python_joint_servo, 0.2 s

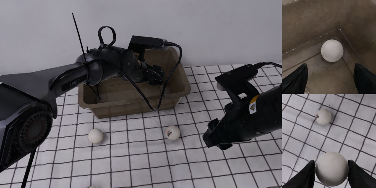R joints 28 81 -49 6 36 -4, 285 -130 137, 34 26 -90, 48 -87 -7, 39. L joints -29 133 -106 -2 24 -7, 540 5 73, 59 -30 -75, -38 -92 8, 59. Camera 19 16 544, 69 1 -73, -2 -100 -4
right.servo_j([0.483, 1.416, -0.858, 0.102, 0.622, -0.069])
right.gripper.move(0.039)
left.servo_j([-0.499, 2.315, -1.848, -0.036, 0.414, -0.119])
left.gripper.move(0.059)

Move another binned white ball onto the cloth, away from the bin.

right.servo_j([0.505, 1.430, -0.851, 0.105, 0.619, -0.075])
right.gripper.move(0.034)
left.servo_j([-0.500, 2.355, -1.899, -0.031, 0.428, -0.129])
left.gripper.move(0.057)
